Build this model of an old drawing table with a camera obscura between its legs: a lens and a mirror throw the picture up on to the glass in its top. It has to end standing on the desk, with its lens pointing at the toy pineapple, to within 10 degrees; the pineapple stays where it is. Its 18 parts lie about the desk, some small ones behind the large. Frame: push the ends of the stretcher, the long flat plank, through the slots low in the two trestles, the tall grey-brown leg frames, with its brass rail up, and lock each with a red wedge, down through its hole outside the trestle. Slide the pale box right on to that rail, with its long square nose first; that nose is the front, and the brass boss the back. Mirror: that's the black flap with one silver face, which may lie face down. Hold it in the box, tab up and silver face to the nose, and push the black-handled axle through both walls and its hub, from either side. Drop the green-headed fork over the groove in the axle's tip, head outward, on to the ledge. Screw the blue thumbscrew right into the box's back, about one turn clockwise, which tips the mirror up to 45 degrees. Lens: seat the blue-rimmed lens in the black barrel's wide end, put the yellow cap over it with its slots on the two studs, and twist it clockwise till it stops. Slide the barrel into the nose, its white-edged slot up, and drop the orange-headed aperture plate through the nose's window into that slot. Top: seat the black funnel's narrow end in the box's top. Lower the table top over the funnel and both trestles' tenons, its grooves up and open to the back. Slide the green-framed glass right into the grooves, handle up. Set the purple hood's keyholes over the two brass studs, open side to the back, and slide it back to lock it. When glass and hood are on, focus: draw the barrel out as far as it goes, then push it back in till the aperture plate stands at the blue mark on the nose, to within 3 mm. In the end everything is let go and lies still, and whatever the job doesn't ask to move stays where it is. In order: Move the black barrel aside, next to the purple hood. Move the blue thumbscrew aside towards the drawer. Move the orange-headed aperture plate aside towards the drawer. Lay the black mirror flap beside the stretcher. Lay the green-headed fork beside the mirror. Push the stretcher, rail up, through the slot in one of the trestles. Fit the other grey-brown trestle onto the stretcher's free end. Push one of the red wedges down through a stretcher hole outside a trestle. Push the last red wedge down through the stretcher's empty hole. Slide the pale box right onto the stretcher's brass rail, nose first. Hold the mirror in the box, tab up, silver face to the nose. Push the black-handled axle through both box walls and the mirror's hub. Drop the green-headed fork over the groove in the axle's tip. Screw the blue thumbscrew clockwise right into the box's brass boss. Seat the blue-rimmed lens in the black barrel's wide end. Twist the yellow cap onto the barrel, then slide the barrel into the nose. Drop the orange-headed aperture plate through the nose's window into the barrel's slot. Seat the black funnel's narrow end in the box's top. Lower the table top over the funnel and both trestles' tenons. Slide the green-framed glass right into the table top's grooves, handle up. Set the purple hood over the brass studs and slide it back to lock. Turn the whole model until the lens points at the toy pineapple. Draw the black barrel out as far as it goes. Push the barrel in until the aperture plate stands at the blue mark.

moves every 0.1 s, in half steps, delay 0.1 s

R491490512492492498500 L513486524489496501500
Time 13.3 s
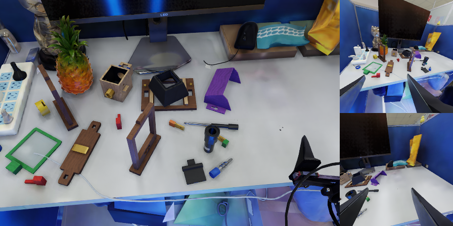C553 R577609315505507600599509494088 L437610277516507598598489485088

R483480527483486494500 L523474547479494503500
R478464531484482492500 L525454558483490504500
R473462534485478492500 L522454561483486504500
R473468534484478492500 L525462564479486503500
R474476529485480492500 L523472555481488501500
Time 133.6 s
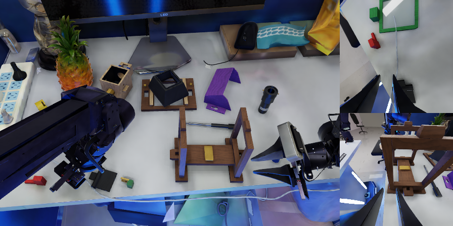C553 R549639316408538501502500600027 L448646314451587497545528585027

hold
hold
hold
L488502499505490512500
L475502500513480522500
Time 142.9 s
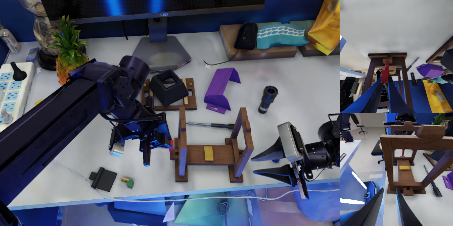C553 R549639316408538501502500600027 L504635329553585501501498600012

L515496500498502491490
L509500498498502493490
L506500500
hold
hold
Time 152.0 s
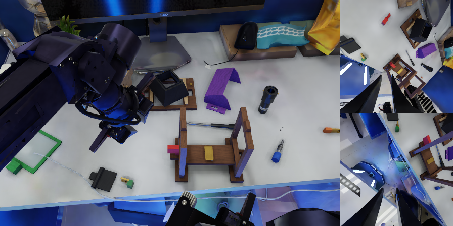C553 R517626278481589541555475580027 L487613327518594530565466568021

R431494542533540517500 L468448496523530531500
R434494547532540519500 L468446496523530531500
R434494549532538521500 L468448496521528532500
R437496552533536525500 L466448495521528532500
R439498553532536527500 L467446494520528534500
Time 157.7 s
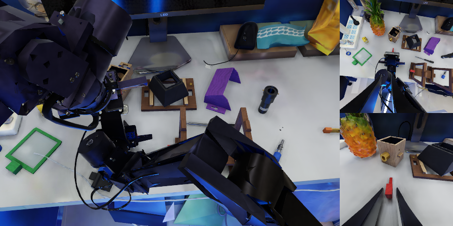C553 R469651355488538592599499513027 L472591325488582556598499522021

R496506501498498501474
R496504501498498501486
R496506501498498501490
R496506499498498501490
R498506500498498500490
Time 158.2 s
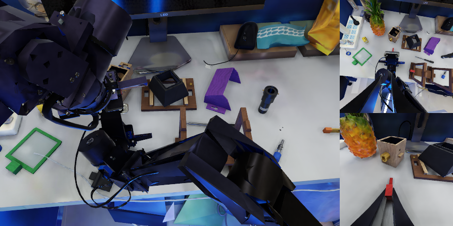C553 R468651355487539591599500514011 L472591325488582556598499522021

R500504500
R500504500
R500504500
hold
hold
R500504498
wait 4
R500478492498500501490
R502454486497500503490
R506448460493504511490
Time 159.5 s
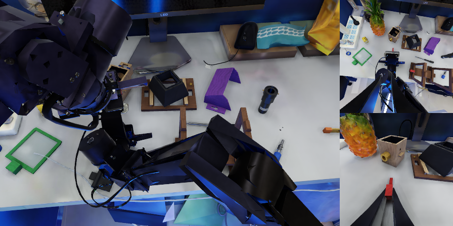C553 R469650353486542590599500515012 L472591325488582556598499522021

R507444440495506519490
R508450428494508523490
R507464456498508516490
R514462460498512516490
R523460450495512519490
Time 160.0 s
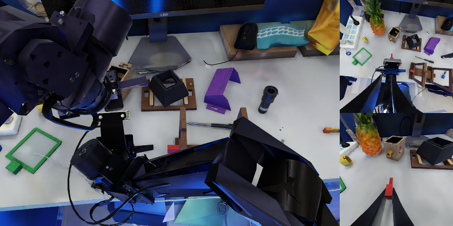C553 R470645341483547587599511513012 L472591324488582556598499522021

R525452436492514523490
R513458458498510518490
R521464460496512516490
R531464450494512517490
R532454438491514520490
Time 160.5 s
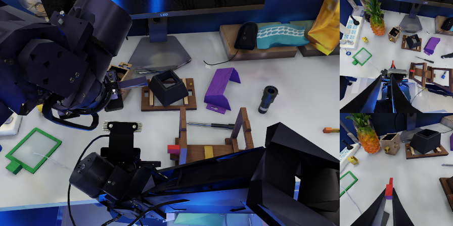C553 R476638326482553583597524506012 L472591324488582556598499522021

R521462460496512517490
R526468461494512517490
R537468454491514518490
R538460440488514522490
R524470461494510517490
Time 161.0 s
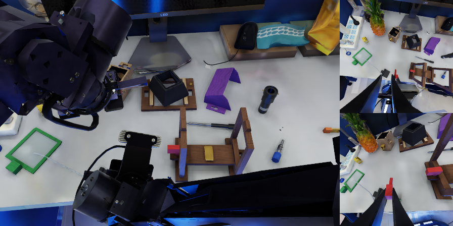C553 R482633315481558579594535497012 L472591324488582556598499522021

R532474465492512516490
R540472457487514517490
R547464444484514521490
R551468447482516520490
R556472450481518520490
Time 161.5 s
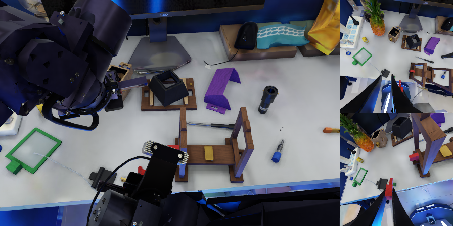C553 R492627302479567571587546483011 L472591324488582556598499522021

R550474457483516518490
R555476460482516520490
R559478461480518522490
R549480469483516516490
R552482474482518516490
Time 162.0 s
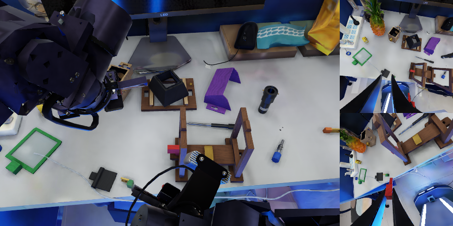C553 R505623292476575562577553465011 L472591324488582556598499522021

R562484475477522517490
R548486483484518514490
R550490488482518514490
R559490486477522517490
R569488489473526518490
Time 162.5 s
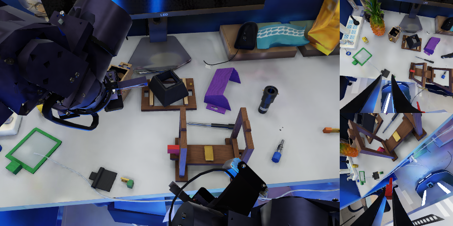C553 R516621288475582551566553447011 L472591324488582556598499522021

R568492493471526517490
R564498500469524517490
R561500505469524517490
R555502512469524515490
R552504515469522515490
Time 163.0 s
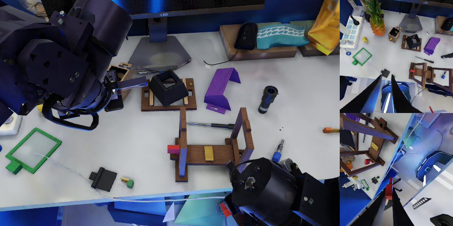C553 R531621288472590534544544421012 L472591324488582556598499522021

R548508523469522515490
R545510526469520515490
R539510533470520513490
R534510537470520513490
R527512546472520513490
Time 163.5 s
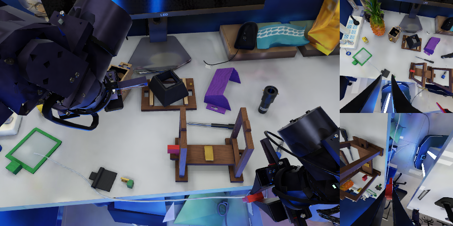C553 R543625296466593513519521404012 L472591324488582556598499522021

R526514552471520515490
R522516559476518513490
R519518565481516510490
R513518561489510503490
R509516560496506499490
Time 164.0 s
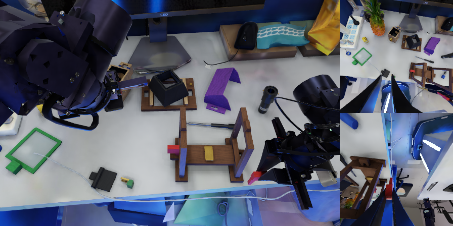C553 R548629308460592501504503400012 L472591324488582556598499522021

R506514557499504498490
R506516557499506498490
R505508538
R502506533
R501506535500502498490
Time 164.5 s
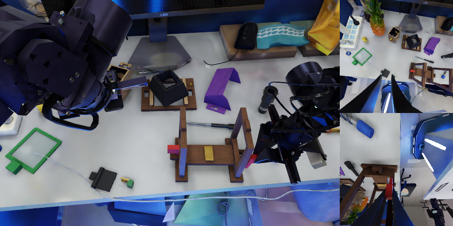C553 R548633318461592500501501400012 L472591324488582556598499522021

R501510535
R502506523
R501502521502502499490
R501502521
R500504523500502498490
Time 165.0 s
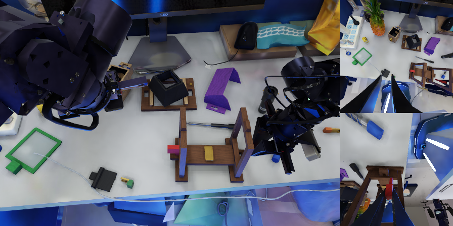C553 R548635323461592500500500400012 L472591324488582556598499522021

R501504521
R501502519
R501502519501504496490
R502502517
R503500511
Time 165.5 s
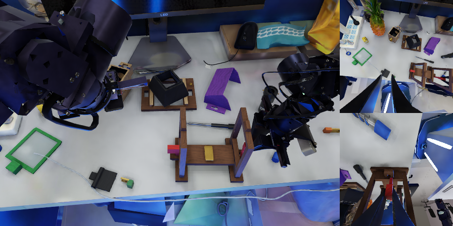C553 R548636327461592499499498400012 L472591324488582556598499522021

R504498507
R505498505
R505498505
R503498505
R503498505
hold
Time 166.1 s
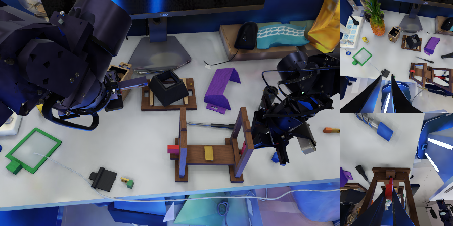C553 R548636327462593500498499400012 L472591324488582556598499522021

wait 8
R496504499
R492508500500498498490
R494508500
R498506500
R500504498
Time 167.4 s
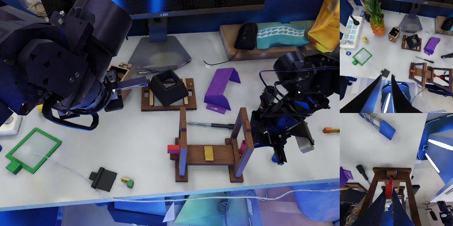C553 R547636328463593500499500400012 L472591324488582556598499522021

R500504498
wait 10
R500502500
R500506500
R500508500
R500508500
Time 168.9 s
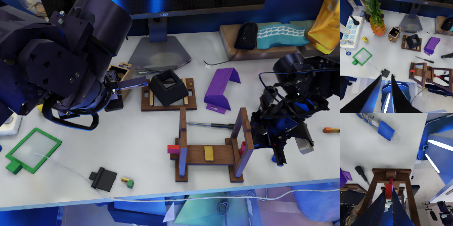C553 R548638328463593500499500400012 L472591324488582556598499522021

R500508500
R500508500
R500504500
hold
hold
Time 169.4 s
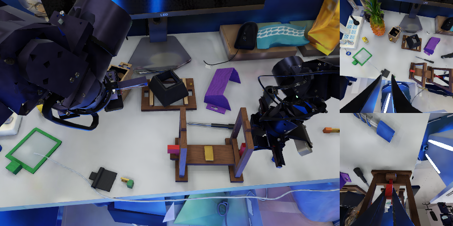C553 R548639328463593500499500400012 L472591324488582556598499522021

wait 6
R500508500
R500514502499500504490
R500514502
R498512501
R500512500
R500514500
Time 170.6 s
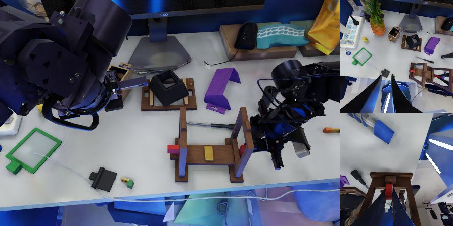C553 R547642328462592500498499400012 L472591324488582556598499522021

R500514502
R500512502
R501510502
R501510502
R501510502
R501510502
R501510502
R500510502
R500510502
R501510502
R501510502
R500510502
R500510502
R501510502
R500506500 L497520522505506495532
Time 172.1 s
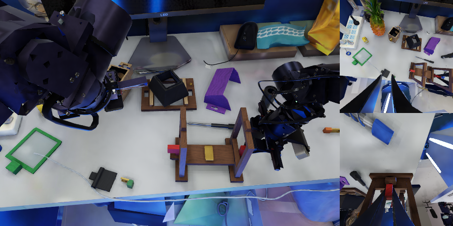C553 R547642328461592500498499400012 L472591324488582556598499522021

R500502500500500500490 L491540543511512488532
R500500500 L493544558514514485521
R500500500500500500514 L496538563520516485531
R500500500500500500510 L500538564523520483528
R500500500500500500508 L499534560522520485516
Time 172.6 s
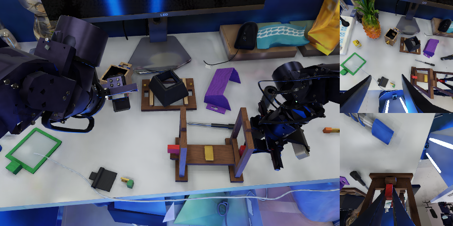C553 R547642328461592500498499400022 L469603334500577563599489512077

R511476499 L499532562526520488500
R521450499 L501534562530520489500
R523442500 L500528556527518490500
R513466497 L499528560529518493500
R503490495 L499536562530520495500
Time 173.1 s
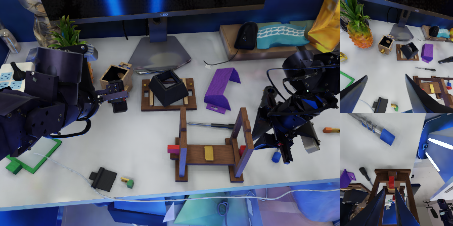C553 R551635328461592500497499400021 L466614348515563576598481496079

R499496498 L499532551524518496500
R498496501 L499530551528518497500
R498496501 L500532558533520498500
R500496500 L498530547527516499500
L496526547529516501500
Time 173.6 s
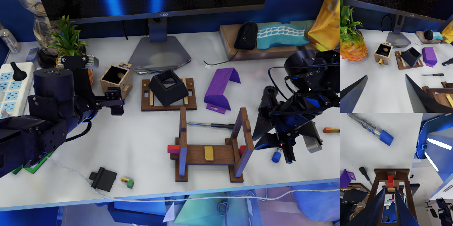C553 R551635327461592500498498400021 L464625357523551583597482484079

L498526555534518503500
L498524541526514503500
L499522535526512504500
L503512538530514504500
L496520538528512505500
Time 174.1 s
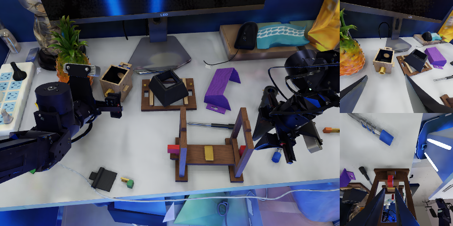C553 R551634327461592500498499400021 L463632367530535589595489472079

L497508526518510502500
L502498523518508502500
L505500522518508502500
L501508519516508504500
L500506515514508503500
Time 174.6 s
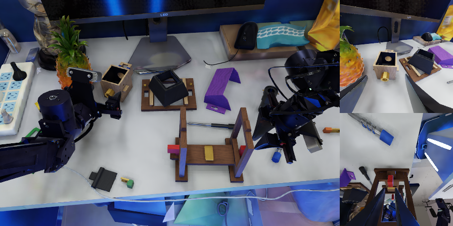C553 R551634327461592500498499400021 L461637372533526591594495467079

L500498515514506503500
L503500513514506503500
L503502513512506503500
L501504513512506501500
L502498509508506500500
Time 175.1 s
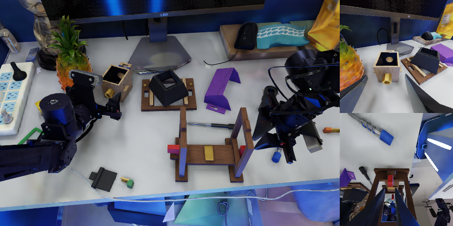C553 R551634327461592500498499400021 L461639375534521592594499465079

L503494505506504500500
L505492503506504501500
L506494501
L506494501
L506494501
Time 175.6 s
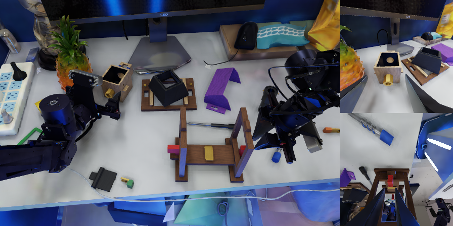C553 R551634327461592500498499400021 L460638375535520592593501464079

L504496501
hold
hold
hold
hold
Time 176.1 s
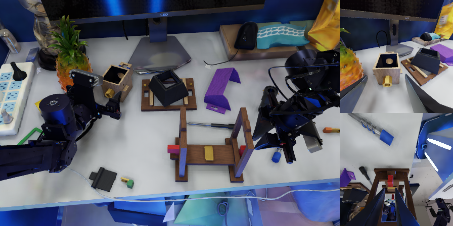C553 R551634327461592500498499400021 L461638375536519591593501463079

L505502512
L507506520499500498500
L509510521
L510512517
L509510515
L506508508
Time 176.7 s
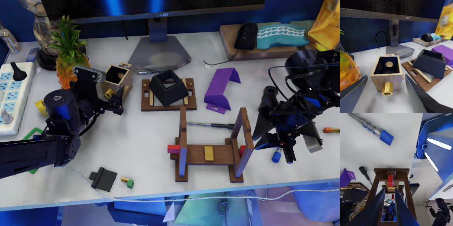C553 R551634327461592500498499400021 L463638380537518591593501463079

L504508507
L505506512
L507508514
L504508509
L501506504496496499460
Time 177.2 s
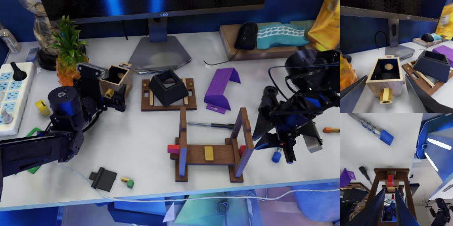C553 R551634327461592500498499400021 L464639382537518591593501462079

L500504502498496500460
L500504500498498500460
L500504500498498500460
L500504500498498500460
L500504500498498500460
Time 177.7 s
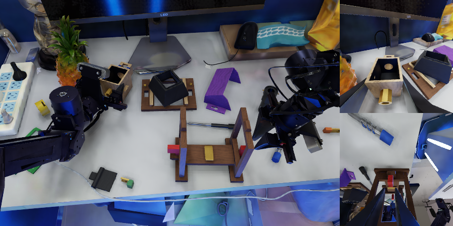C553 R551634327461592500498499400021 L464639383536518592593501463062

hold
hold
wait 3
L501476494499502498490
L505450489499504498490
L517422459497516489490
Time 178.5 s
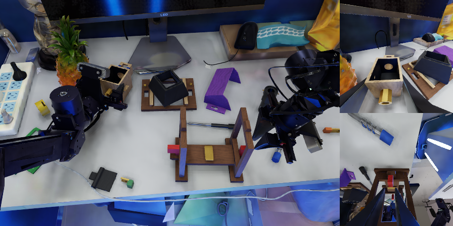C553 R551634327461592500498499400021 L464639382535521591593499464062

L531394436501526480490
L545380421506534475490
L544384416506532475490
L549396411504532476490
L554400409503532478490
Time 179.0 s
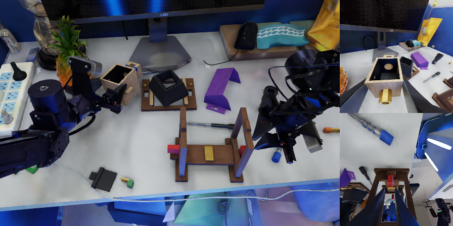C553 R551634327461592500498499400021 L472621364556519581583483447062

L552414416504530483490
L545428427504524484490
L539440436503520488490
L527452457504514491490
L528454455504516491490
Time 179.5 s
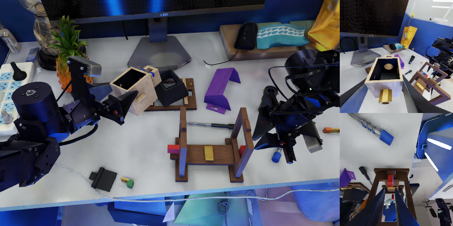C553 R551634327461592500498499400021 L482608348570514570571474434062

L532456446504516493490
L542446432504520491490
L533452451506516493490
L530460454504516493490
L534466447503516495490
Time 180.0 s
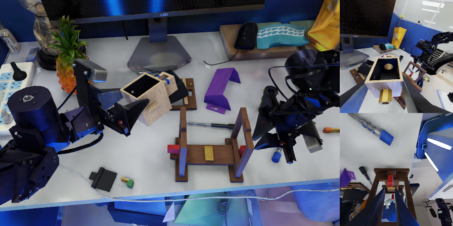C553 R551634327461592500498499400021 L488603337577513562563469429062

L546460431504520493490
L533462451506516493490
L532466455505514495490
L536470447505512495490
L548468434505516495490
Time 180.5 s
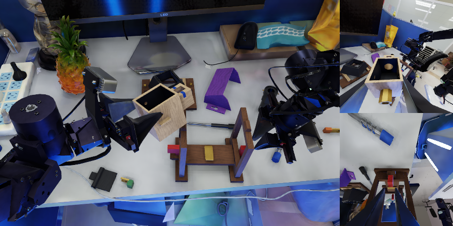C553 R551634327461592500498499400021 L497600324584512553554466423062

L532470455505512495490
L533478461503500497490
L541486453499488498490
L549486446497486497490
L548496457496476499490
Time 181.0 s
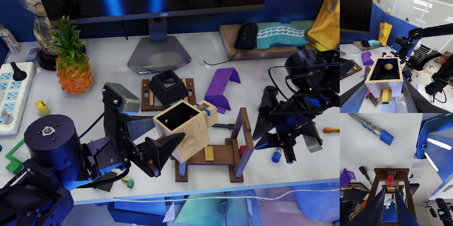C553 R551634327461592500498499400021 L508599312584513553554464424062

L544502466496462501490
L542512472499456504490
L539516477501454504490
L530522489504454507490
L529528493506454508490
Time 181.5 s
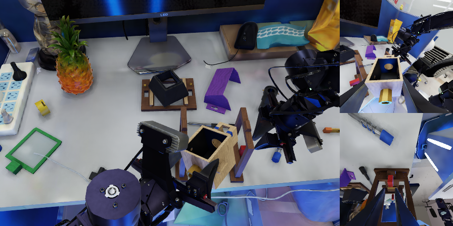C553 R551634327461592500498499400021 L519607303563523574577467445062

L525528500508454510490
L522526503510456509490
L516528508514458512490
L514532512513458514490
L509530515513462514490
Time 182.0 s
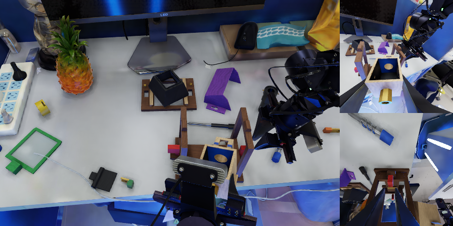C553 R551634327461592500498499400021 L525620303532526591594483472062

L504524516514468512490
L500518515512472509490
L499500510510482502490
L500496508508486502490
L499498510508488502490
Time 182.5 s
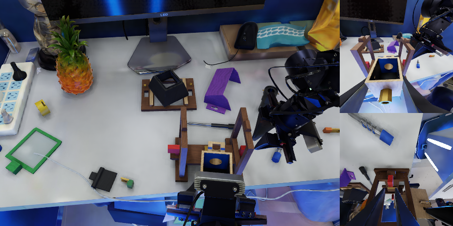C553 R551634327461592500498499400021 L527627305514523596599494488062

L500504508507488504490
L500502508507488504490
L500498508506488501490
L500498508506490501490
L499502506506490501490
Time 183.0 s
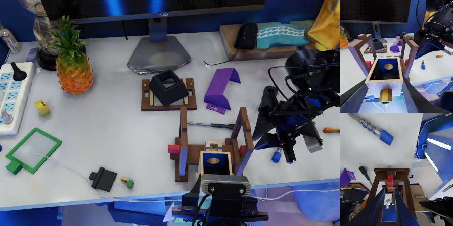C553 R551634327461592500498499400021 L527631307505521598600500495062

L499500504506492501490
L499492504505494497490
L499486504505496495490
L499486504503496495490
L500486502
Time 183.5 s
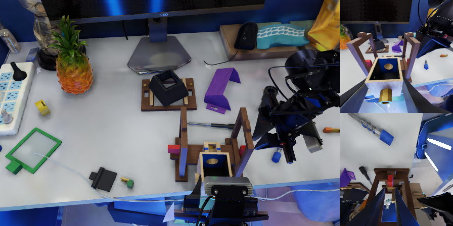C553 R551634327461592500498499400021 L527632307502520598600502497062

L500488502
L498490501
L500492502
L500492502
L500494500
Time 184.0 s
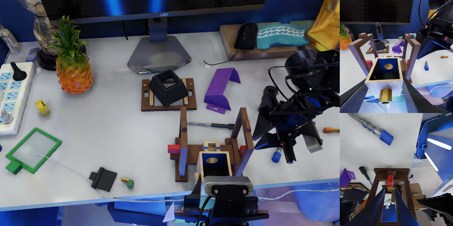C553 R551634327461592500498499400021 L527631307501519598600501499062

L500494500
hold
hold
hold
hold
